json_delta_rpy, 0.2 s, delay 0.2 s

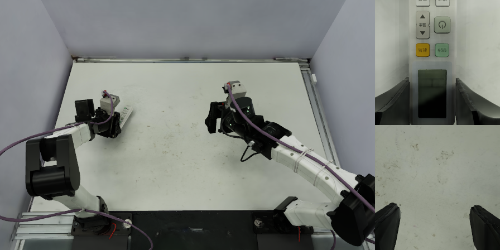R 304 -84 199, 75 41 -53, 33 -91 -24, 60. L 364 309 34, 61 -29 -73, -36 -93 7, 36. Camera -159 13 945, 51 0 -86, -1 -100 -1

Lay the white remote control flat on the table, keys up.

{"right": {"position": {"x": -3.1, "y": -5.3, "z": 1.1}, "rotation": {"roll": -2.7, "pitch": -0.8, "yaw": 0.2}}, "left": {"position": {"x": 0.6, "y": 0.4, "z": -3.7}, "rotation": {"roll": 0.0, "pitch": 0.1, "yaw": -0.1}, "grip": 0.00}}
